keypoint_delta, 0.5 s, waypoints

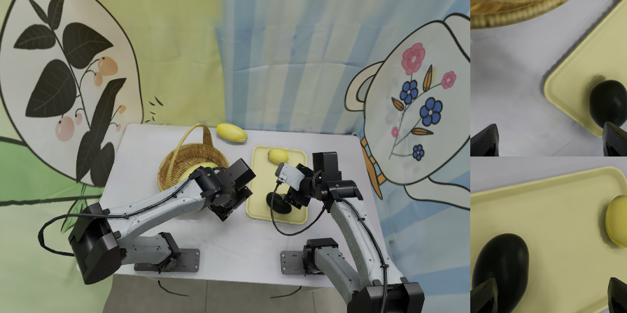R 191 751 343, -37 82 44, 43 -27 86, 78. L 19 753 283, 27 94 20, 72 -34 61, 72. Camera 877, 2 86 51, 100 -2 0

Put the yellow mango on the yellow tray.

R448529630452474466482508498 L479494474507500487504499506
